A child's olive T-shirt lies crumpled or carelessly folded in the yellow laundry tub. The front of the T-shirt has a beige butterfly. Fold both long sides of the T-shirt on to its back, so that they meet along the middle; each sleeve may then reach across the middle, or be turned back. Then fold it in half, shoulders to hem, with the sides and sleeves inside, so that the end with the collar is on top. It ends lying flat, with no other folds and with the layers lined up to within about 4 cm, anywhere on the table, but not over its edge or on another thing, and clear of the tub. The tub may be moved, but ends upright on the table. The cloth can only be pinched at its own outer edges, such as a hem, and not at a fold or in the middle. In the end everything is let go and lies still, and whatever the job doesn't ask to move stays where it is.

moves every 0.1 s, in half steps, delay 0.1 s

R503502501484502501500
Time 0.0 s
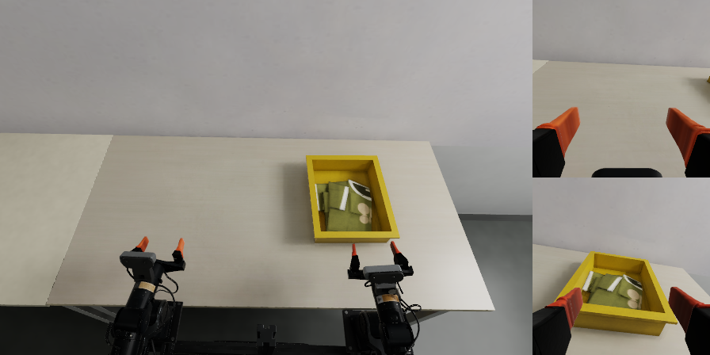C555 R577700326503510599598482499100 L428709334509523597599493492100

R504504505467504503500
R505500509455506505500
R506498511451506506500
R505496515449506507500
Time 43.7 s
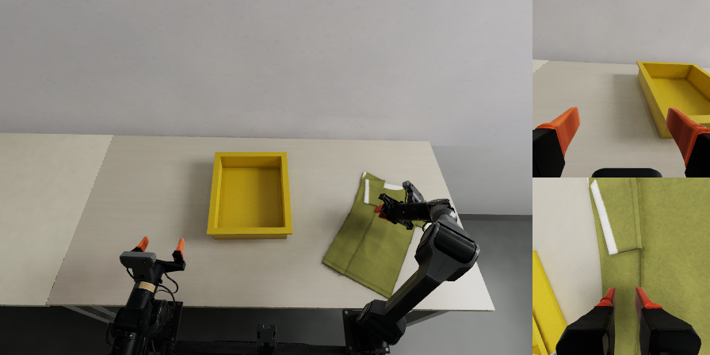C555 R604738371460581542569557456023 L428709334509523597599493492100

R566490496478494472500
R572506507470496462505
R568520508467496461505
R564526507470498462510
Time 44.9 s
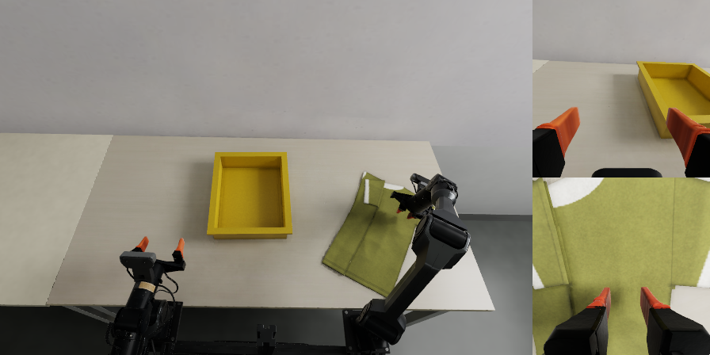C555 R628742372498599514586509450035 L428709334509523597599493492100

R518506511499500485500
R517506513499500485500
R517508511497500486500
R515504512499500490500
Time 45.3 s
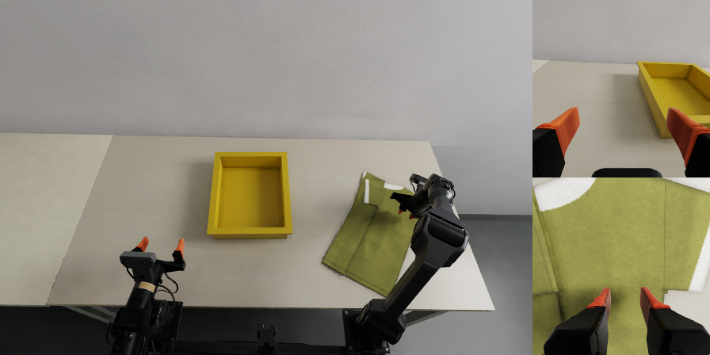C555 R630743372503599512586503450035 L428709334509523597599493492100

R510502509502500493500
R507500508
R505500509
R505500507
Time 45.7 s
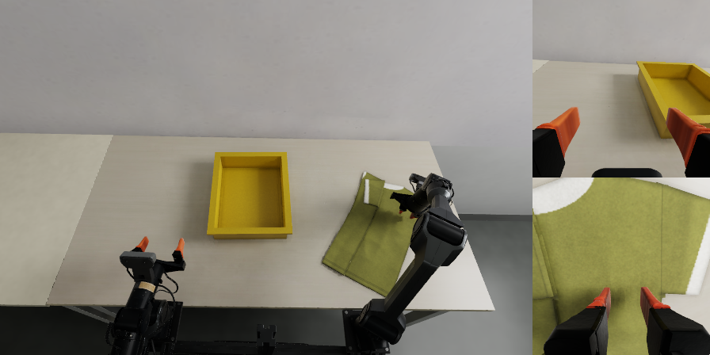C555 R631744373505599512587501450035 L428709334509523597599493492100

R504500505
R504500505
hold
hold
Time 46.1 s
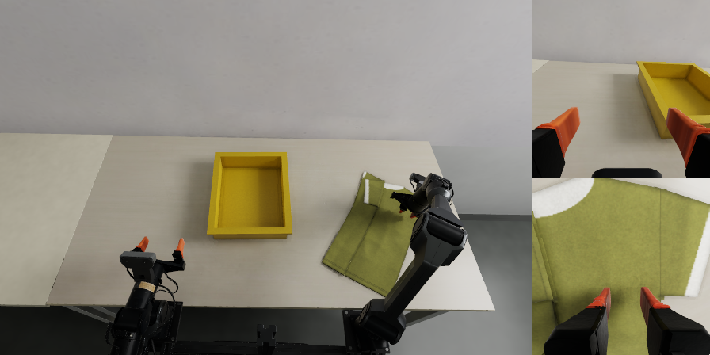C555 R632744373507599513587501450035 L428709334509523597599493492100

hold
hold
R503502472505500496500
R508504442513500494500
R511502422518498490500
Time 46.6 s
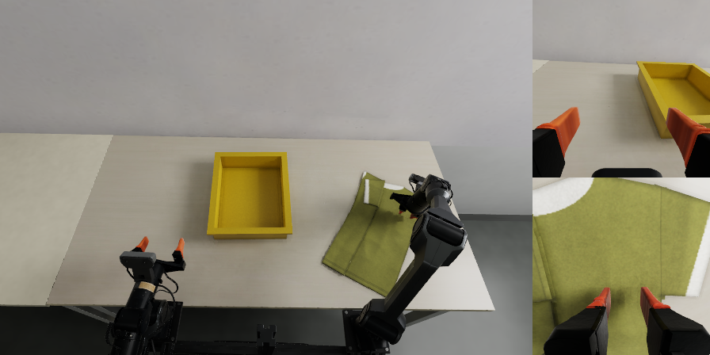C555 R631745372508599514587500450035 L428709334509523597599493492100

R519496415521498488500
R520492417523498488500
R516492435519498489500
R511490464513500494500
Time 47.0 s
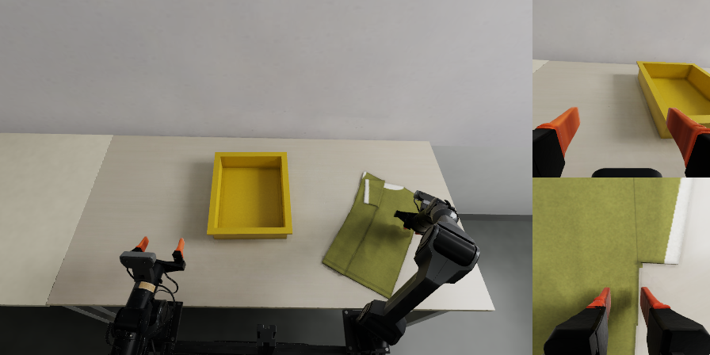C555 R633746357513596523587500451035 L428709334509523597599493492100

R506490487509500495500
R508510504
R512534511
R510530509
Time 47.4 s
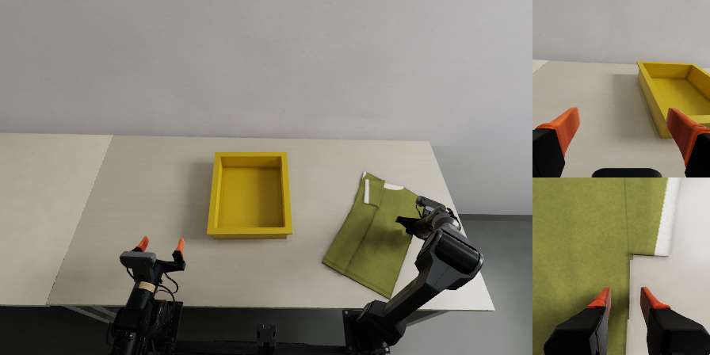C555 R634746355516595527588499452035 L428709334509523597599493492100

R505522502
R502506499
hold
R501502497501502502464
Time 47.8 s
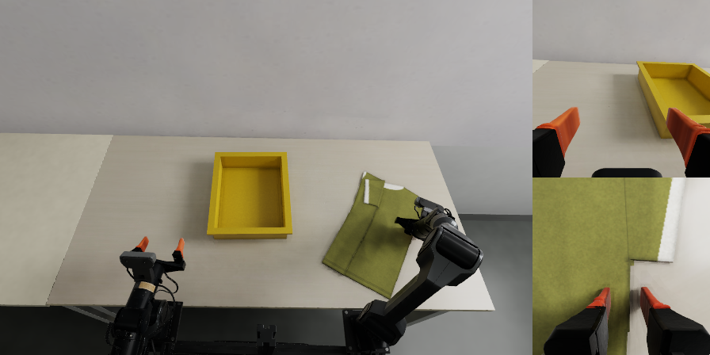C555 R635749356516595528588499452035 L428709334509523597599493492100

R501502497501502502464
R501502497501502502479
R501502497499502503489
R501502497498500501489
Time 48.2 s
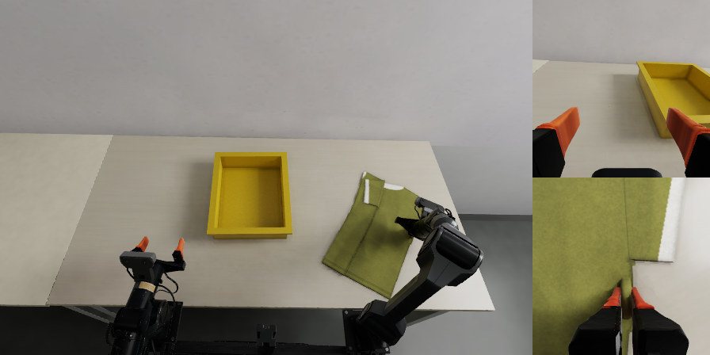C555 R635749356516595528587500452011 L428709334509523597599493492100

R501500497500500500489
R486454503496500495490
R471408508492500490490
R452376519486500479490
R440364529483500470490
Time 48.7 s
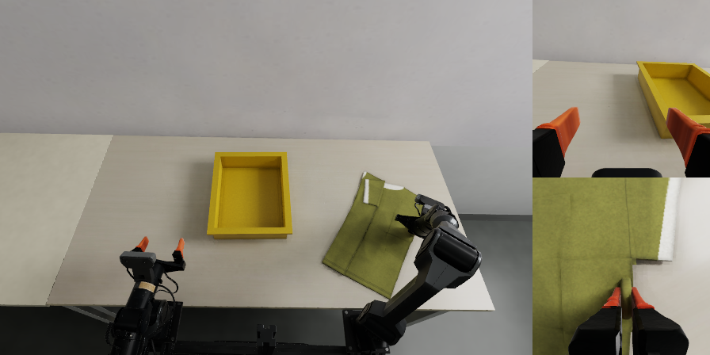C555 R633743357518595526587497451011 L428709334509523597599493492100

R436390531484500465490
R438418528482502466490
R436450529481504464490
R435470531481504462490
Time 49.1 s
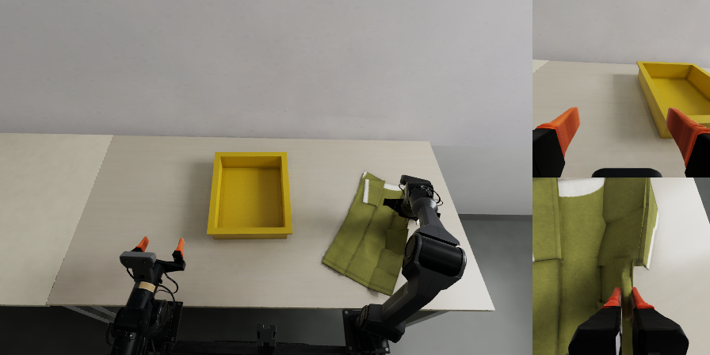C555 R622727363534593517586477454011 L428709334509523597599493492100

R437502532481504462490
R442526529481504464490
R446538527484504465490
R450544528488504470490
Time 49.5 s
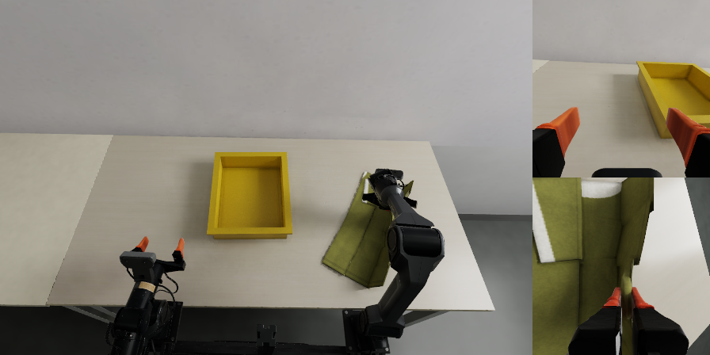C555 R610729369551586508580456459011 L428709334509523597599493492100

R452546527491502474490
R460542525492502477490
R477522514495502485490
R492502507499502490490
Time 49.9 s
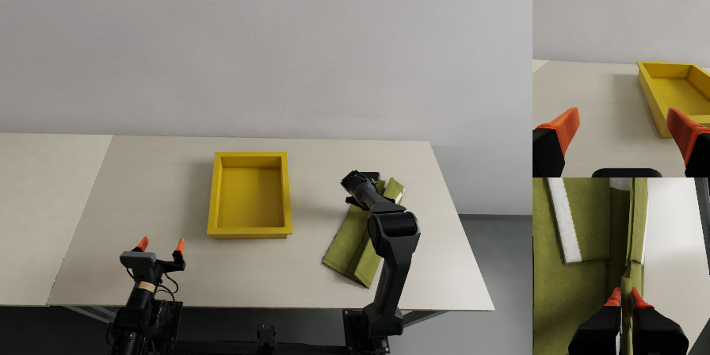C555 R602738374561579503574445462011 L428709334509523597599493492100

R498492501500502494514
R501492497501504496513
R503492497501502496510
R504492499
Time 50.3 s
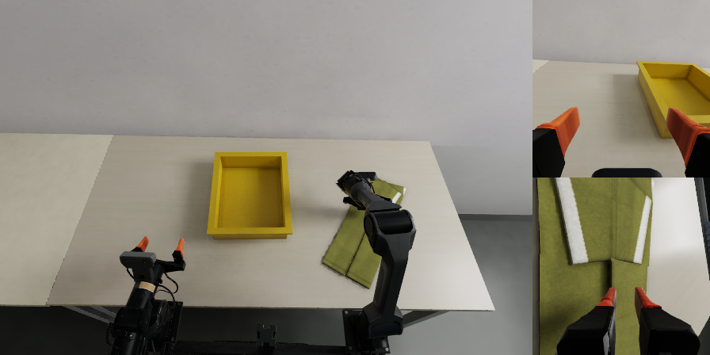C555 R601739374562579502573443462023 L428709334509523597599493492100

R502492499
R502494499
R479482505
R455470511503498501500
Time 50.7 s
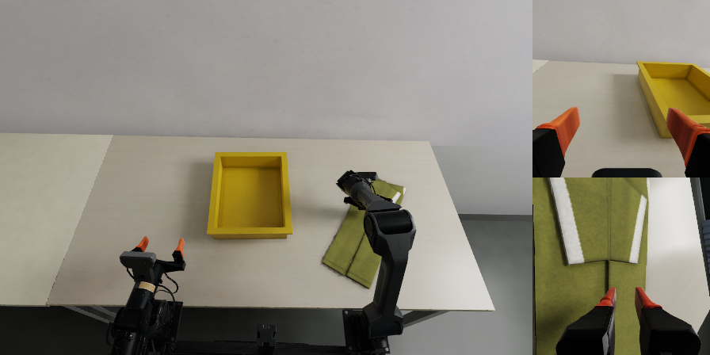C555 R602738374563577502572442462023 L428709334509523597599493492100

R471476525494484508500
R494490532486472515500
R516500539479460518500
R525506542477458519500
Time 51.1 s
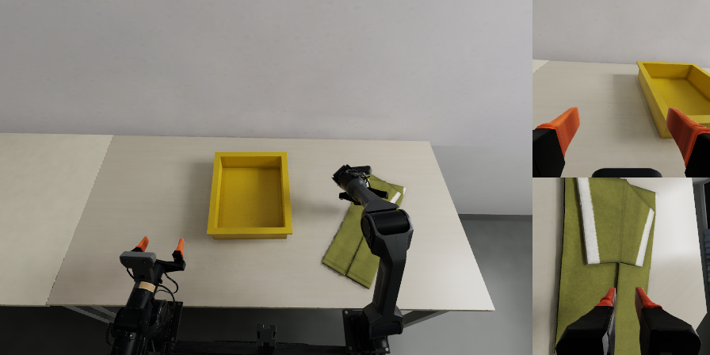C555 R598734378561579504577443471023 L428709334509523597599493492100

R527512548479456520500
R523512549479454520500
R524512551481452519500
R525510553483450519500
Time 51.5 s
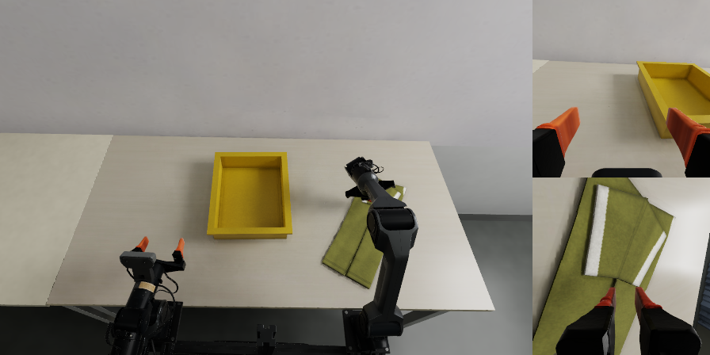C555 R603735385552586505586449497023 L428709334509523597599493492100

R525510553486450515505
R525510555488448515505
R525510555490448514507
R527510554492446513505
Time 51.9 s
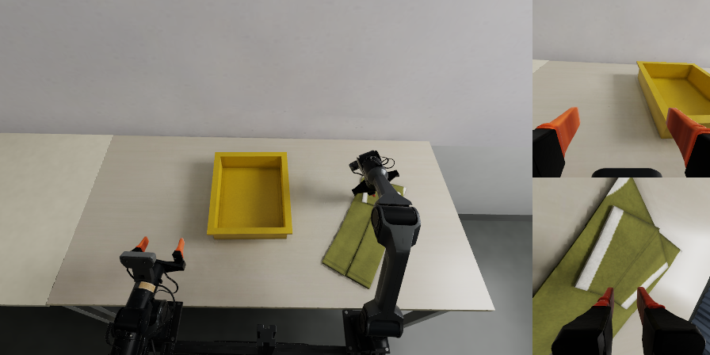C555 R607737392542590508587457525029 L428709334509523597599493492100

R527510554493446511505
R527510554493448511500
R525512555497448510500
R524512551501446508500
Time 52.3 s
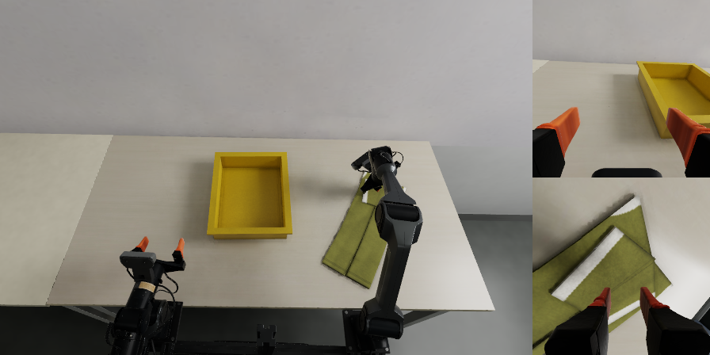C555 R612739400533593514578465551035 L428709334509523597599493492100

R524514545502448506500
R522514545504454505500
R519510542506462504500
R515506537506468504500
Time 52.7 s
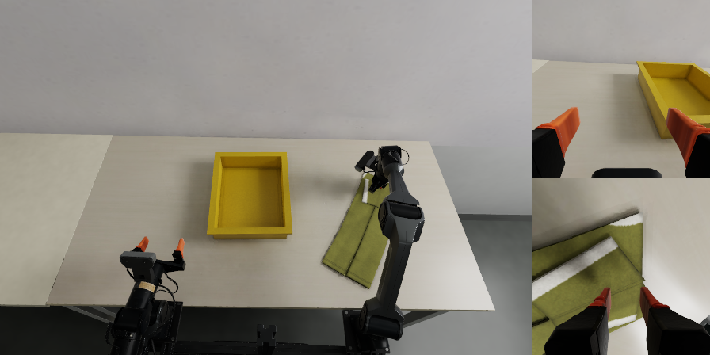C555 R616742406525595519564469571035 L428709334509523597599493492100

R513504531508474504500
R512502528508478504500
R511502526508480504500
R512502528508480504500
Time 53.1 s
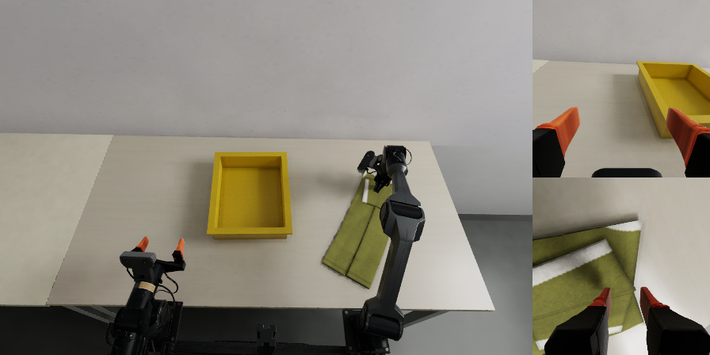C555 R618743409521595522554470579035 L428709334509523597599493492100

R510502524508484504500
R507500521505488502500
R506500517505490502500
R504498511505494502500
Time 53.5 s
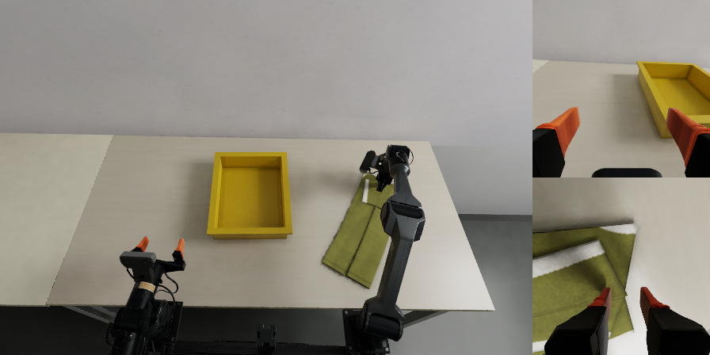C555 R619744412518595525547469583035 L428709334509523597599493492100

R504498505
R504498505
R504498505
R502498506
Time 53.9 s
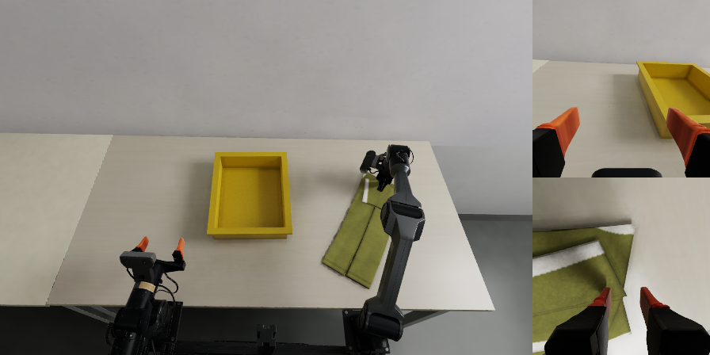C555 R619744412517595525546470583035 L428709334509523597599493492100

R502498506
R502498506
R501498504
R501498504
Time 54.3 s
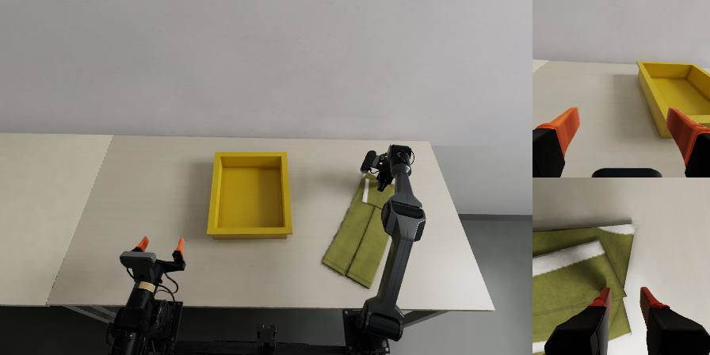C555 R619744412516595526546470583035 L428709334509523597599493492100

R501498504
hold
hold
hold
R477498519500504500500
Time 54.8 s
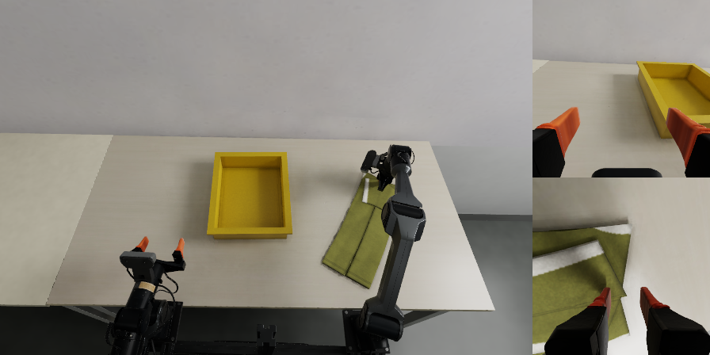C555 R619744413516595527546469583035 L428709334509523597599493492100

R454498537500508500500
R457500530498508501500
R469528519496504499500
R491554510494502500500
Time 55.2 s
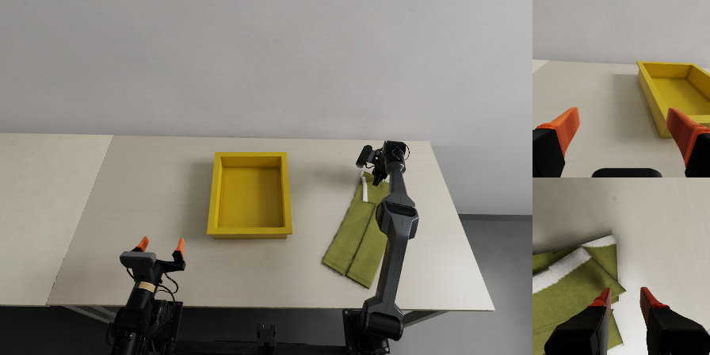C555 R615743419516594529548467581035 L428709334509523597599493492100

R501548504494502500500
R504530499
R501528491493502498500
R500528487491502499500
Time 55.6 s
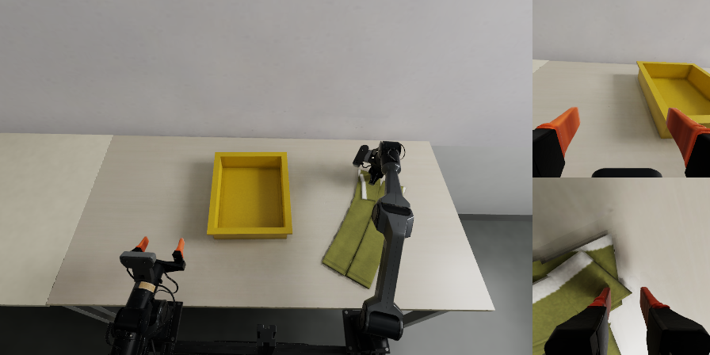C555 R614746421517594530548465581035 L428709334509523597599493492100

R499530485490502501500
R499530485490502501465
R497528486492500501465
R498522488494500500479
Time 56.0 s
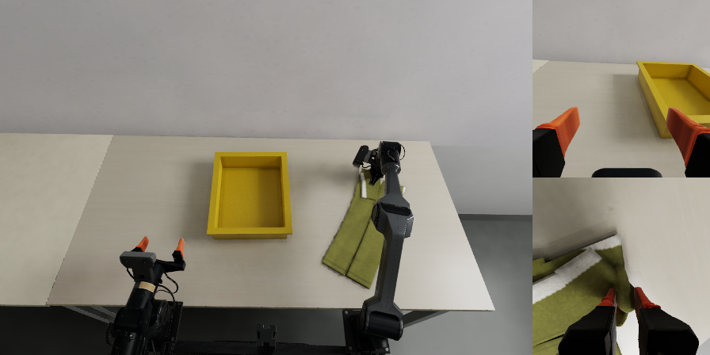C555 R615747421517594529548466581016 L428709334509523597599493492100

R497518492494500500489
R495514493494500502489
R495512493496500501489
R484468474500498506490
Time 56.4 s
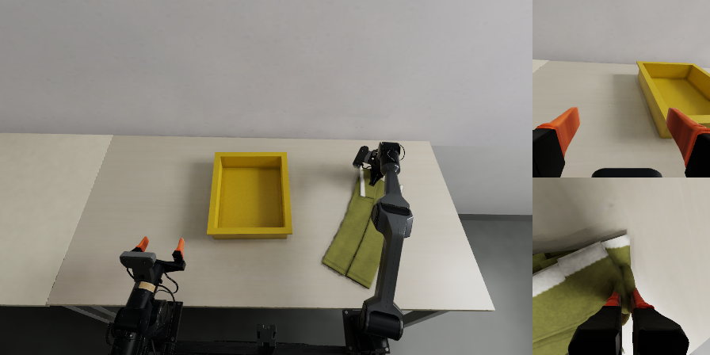C555 R615747421518594529548466581011 L428709334509523597599493492100

R474424456506496513490
R479426469508496510490
R493434498515496506490
R505436521519498500490
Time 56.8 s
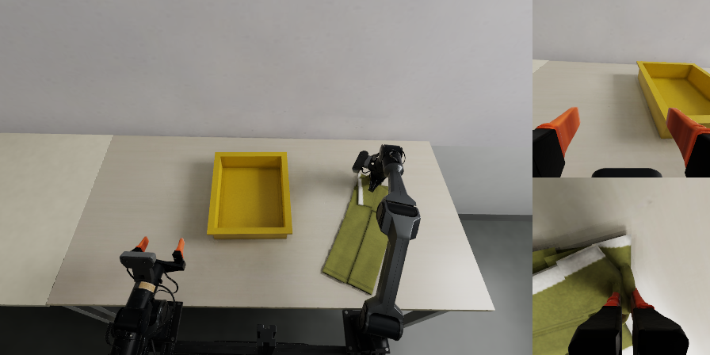C555 R611747412512597522550475583011 L428709334509523597599493492100

R509440525518498498490
R509442525518498496490
R509440525518498496490
R508448523516498497490
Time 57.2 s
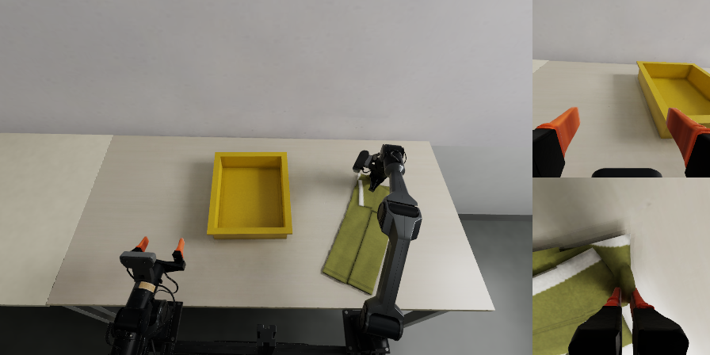C555 R611745412511596524549474583011 L428709334509523597599493492100

R506462517512500498490
R504478511508500499490
R503490508
R501496504
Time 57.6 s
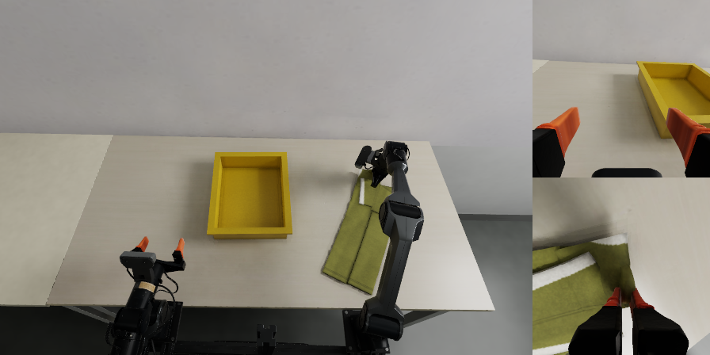C555 R612739414512595530549469581011 L428709334509523597599493492100

hold
hold
hold
R486460477503498503490
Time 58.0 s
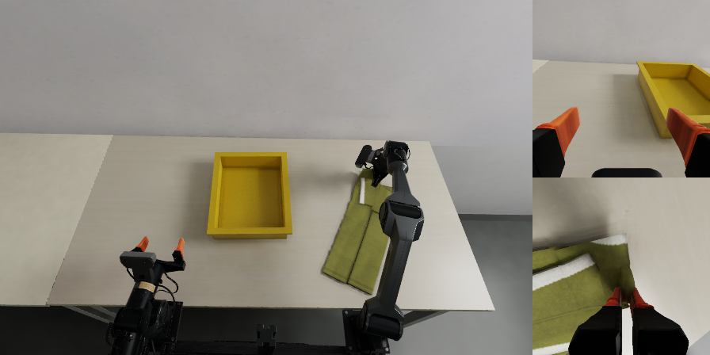C555 R612739415512595530549468581011 L428709334509523597599493492100

R472418455506494506490
R461392435507490508490
R456384428506490506490
R451392420506490506490
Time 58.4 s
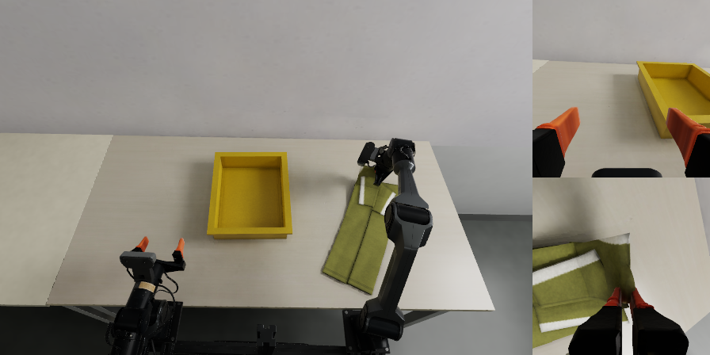C555 R608725408508594535547466581011 L428709334509523597599493492100

R448402412504490505490
R441414402501490504490
R437420397499492503490
R437440405498492501490
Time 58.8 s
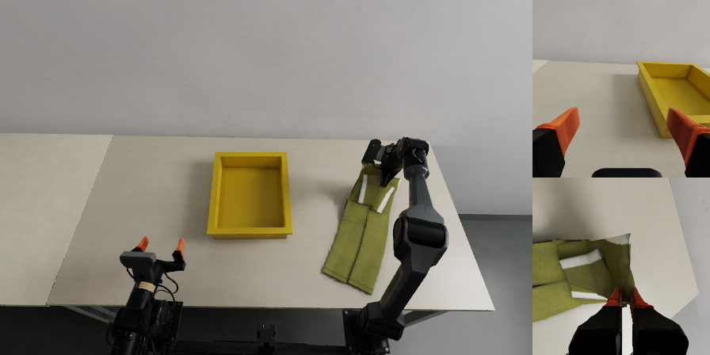C555 R602706395505591541544461581011 L428709334509523597599493492100

R443456414497494499490
R450470422
R452482422496496499490
R453490419497496499490
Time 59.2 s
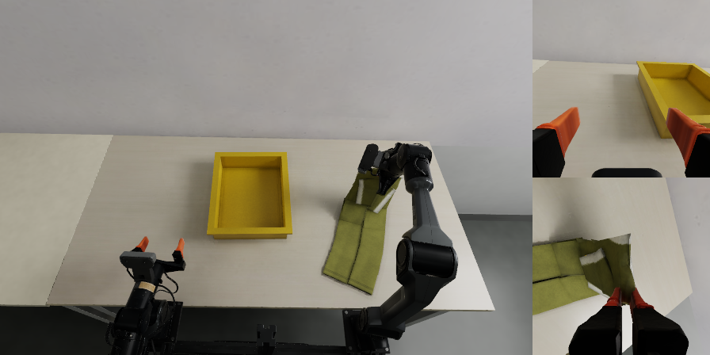C555 R592694381504590544541459581011 L428709334509523597599493492100

R454494416
R453506419499498496490
R454516423500498494490
R457524424502496493490
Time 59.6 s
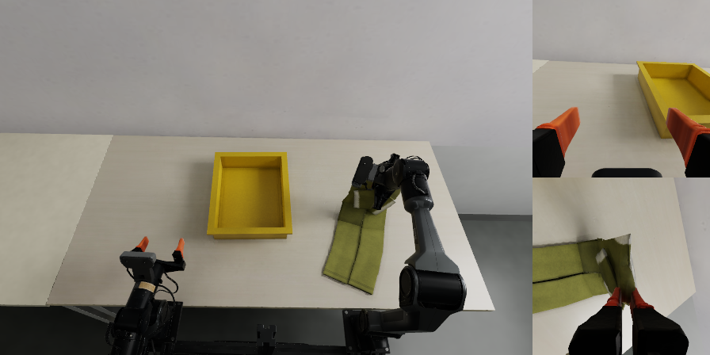C555 R583693367504589545538458582011 L428709334509523597599493492100

R458532428502496493490
R459536430504496494490
R460540433504496494490
R463546435504498494490
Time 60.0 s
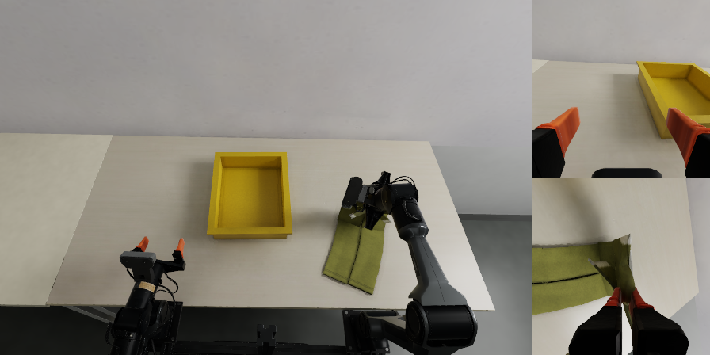C555 R577696357505588547535454582011 L428709334509523597599493492100

R463550437504498494490
R466552438504498494490
R467558442504498494490
R470562445504500494490
